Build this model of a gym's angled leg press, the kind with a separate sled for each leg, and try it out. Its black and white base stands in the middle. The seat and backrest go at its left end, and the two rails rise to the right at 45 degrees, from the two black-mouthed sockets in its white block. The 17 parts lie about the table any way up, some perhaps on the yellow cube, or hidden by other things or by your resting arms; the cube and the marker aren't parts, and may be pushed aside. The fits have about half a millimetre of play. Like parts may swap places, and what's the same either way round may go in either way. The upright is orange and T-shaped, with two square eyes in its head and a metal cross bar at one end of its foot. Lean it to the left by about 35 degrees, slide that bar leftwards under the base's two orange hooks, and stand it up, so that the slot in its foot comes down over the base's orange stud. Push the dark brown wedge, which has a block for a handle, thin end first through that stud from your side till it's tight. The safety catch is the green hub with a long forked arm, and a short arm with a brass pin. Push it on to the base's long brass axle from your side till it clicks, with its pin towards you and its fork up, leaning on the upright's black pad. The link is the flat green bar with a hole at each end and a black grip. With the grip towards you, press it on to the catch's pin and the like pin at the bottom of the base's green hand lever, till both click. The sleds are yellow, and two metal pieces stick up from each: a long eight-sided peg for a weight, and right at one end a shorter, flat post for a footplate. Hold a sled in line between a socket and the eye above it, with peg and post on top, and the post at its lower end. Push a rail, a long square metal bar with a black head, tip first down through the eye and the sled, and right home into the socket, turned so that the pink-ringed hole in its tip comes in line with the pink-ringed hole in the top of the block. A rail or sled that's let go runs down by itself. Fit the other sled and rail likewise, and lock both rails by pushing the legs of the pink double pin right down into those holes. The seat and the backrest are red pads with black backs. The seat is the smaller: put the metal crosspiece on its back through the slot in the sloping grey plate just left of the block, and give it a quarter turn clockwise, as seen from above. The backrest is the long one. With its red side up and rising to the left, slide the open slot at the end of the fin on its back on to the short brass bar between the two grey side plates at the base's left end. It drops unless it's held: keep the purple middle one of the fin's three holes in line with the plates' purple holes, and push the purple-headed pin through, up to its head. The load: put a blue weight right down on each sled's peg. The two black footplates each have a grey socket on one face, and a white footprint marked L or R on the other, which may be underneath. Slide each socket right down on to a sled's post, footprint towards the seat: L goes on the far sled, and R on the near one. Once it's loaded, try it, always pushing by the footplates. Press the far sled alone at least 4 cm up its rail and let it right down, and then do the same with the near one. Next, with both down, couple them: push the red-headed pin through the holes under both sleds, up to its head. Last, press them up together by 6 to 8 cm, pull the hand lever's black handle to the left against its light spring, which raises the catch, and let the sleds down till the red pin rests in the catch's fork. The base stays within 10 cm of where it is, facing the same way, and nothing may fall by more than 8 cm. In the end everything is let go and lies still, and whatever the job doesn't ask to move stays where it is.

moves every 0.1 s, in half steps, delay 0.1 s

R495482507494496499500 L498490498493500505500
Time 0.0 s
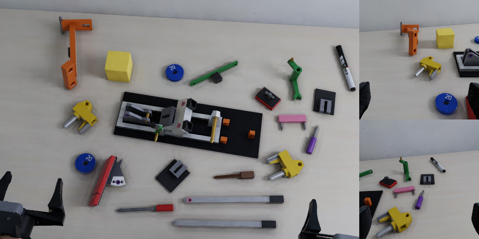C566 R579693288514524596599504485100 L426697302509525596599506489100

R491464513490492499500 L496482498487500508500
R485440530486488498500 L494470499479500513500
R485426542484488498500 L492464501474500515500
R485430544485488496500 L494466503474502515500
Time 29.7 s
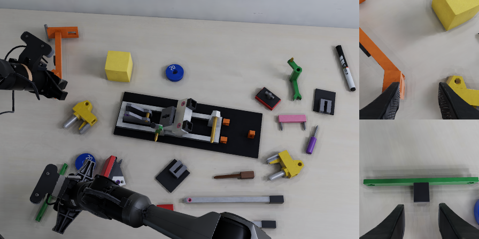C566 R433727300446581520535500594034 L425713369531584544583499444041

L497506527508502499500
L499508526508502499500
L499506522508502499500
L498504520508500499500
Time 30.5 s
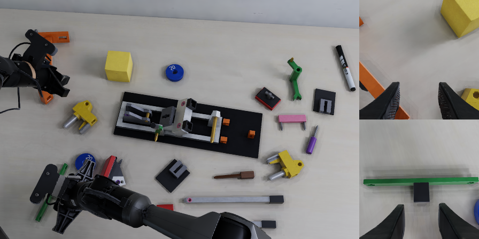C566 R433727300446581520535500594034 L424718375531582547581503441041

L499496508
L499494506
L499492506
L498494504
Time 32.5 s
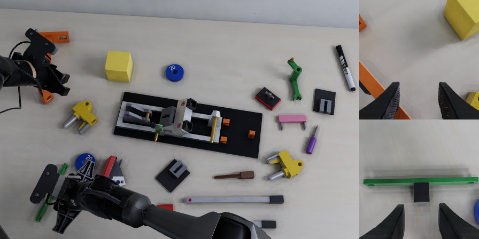C566 R433727300446581520535500594034 L424718376531581549581504441041

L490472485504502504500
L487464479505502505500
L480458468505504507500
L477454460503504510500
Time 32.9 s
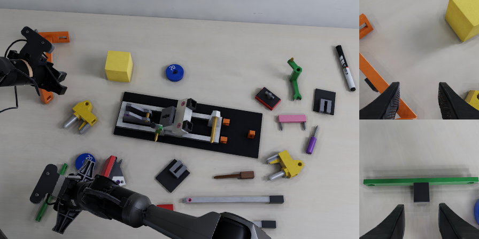C566 R433727300446581520535500594034 L423714376530580551581507442041

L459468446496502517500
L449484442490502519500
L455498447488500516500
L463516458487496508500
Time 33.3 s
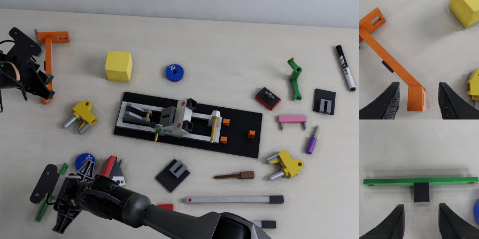C566 R433727300446581520535500594034 L416708370524582551579514441041

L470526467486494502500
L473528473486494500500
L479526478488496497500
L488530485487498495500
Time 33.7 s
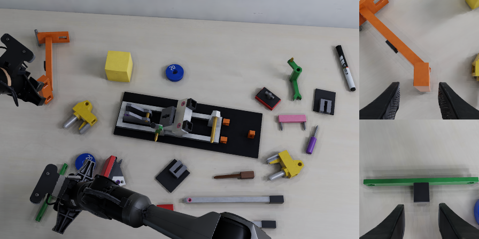C566 R433727300446581520535500594034 L411710366521585548581513442041

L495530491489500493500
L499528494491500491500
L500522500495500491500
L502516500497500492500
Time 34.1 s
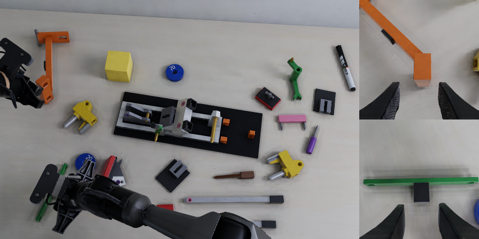C566 R433727300446581520535500594034 L410714365522586545582508443041

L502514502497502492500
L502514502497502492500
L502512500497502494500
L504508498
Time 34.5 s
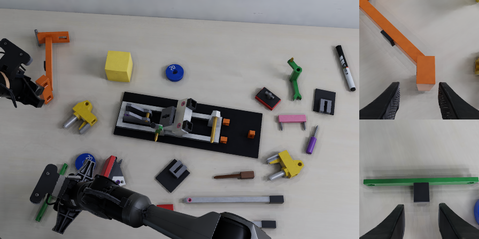C566 R433727300446581520535500594034 L410716367525586545582506443041

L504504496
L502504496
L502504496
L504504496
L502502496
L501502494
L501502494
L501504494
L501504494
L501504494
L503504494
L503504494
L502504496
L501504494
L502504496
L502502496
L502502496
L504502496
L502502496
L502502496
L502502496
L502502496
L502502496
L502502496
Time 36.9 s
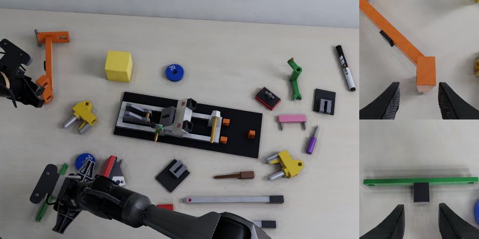C566 R433727300446581520535500594034 L410717367526586545582505443041

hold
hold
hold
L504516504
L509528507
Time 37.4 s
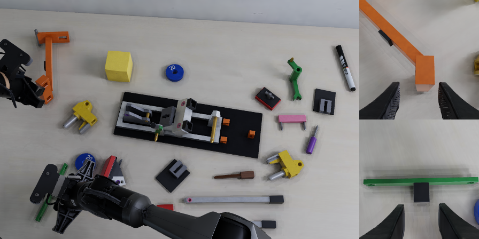C566 R433727300446581520535500594034 L410717366526586544582504443041

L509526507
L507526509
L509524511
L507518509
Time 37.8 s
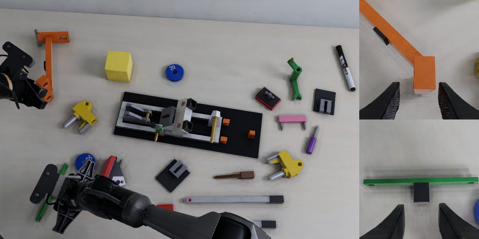C566 R433727300446581520535500594034 L410721367527586543582503443041

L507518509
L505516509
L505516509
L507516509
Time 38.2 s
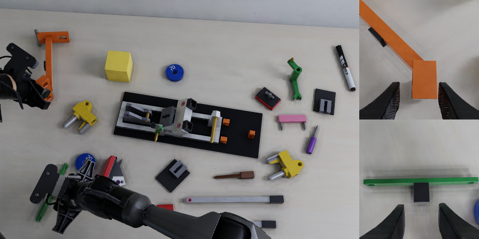C566 R433727300446581520535500594034 L411724368527586543582502443041

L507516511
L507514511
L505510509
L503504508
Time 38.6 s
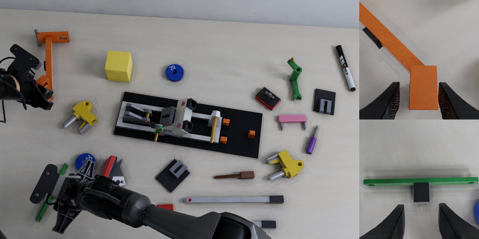C566 R433727300446581520535500594034 L412726369527586543582502443041

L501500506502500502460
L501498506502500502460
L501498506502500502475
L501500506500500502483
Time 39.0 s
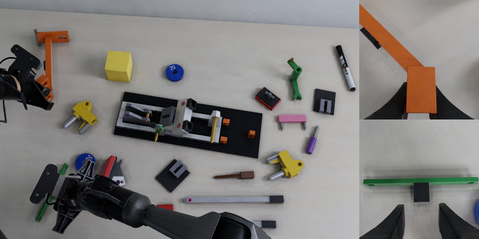C566 R433727300446581520535500594034 L412726369527586543582503442018

L501500506500500502483
L502500504500500500483
hold
hold
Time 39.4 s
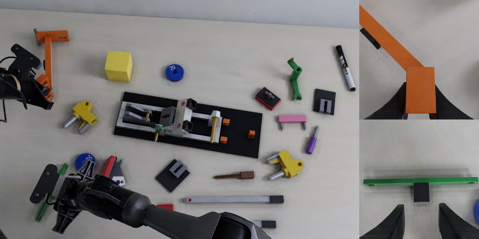C566 R433727300446581520535500594034 L412726370527586543582503442018

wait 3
R507498491496502498500 L500478500
R516496482490504497500 L500456498
R519496476488504497500 L524444495501498494490
R521498471486506498500 L549434492503498490490
R519500474487504495500 L560434495507498489490
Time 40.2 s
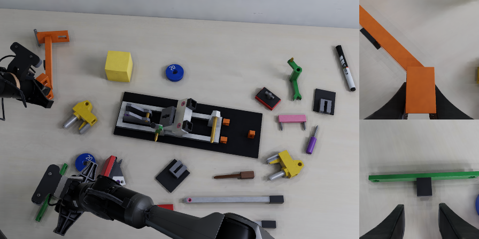C566 R434726298446582518536503593034 L414723369529587541582499443018

R517500474487504495500 L567438490507496487490
R517500474487504495500 L571440484506496485490
R517500472487504495500 L574438481506494483490
R511502477490504497500 L551450488507496487490
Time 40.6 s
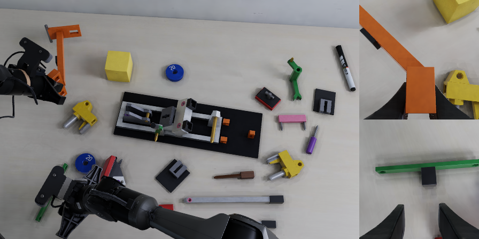C566 R437725296447584515538508592034 L425716367534584542583495444018

R511502477489502495500 L551450486505496487490
R513502474489502495500 L558448481504496485490
R517502470487504495500 L567440474504496483490
R513502476490502497500 L552452482505498487490
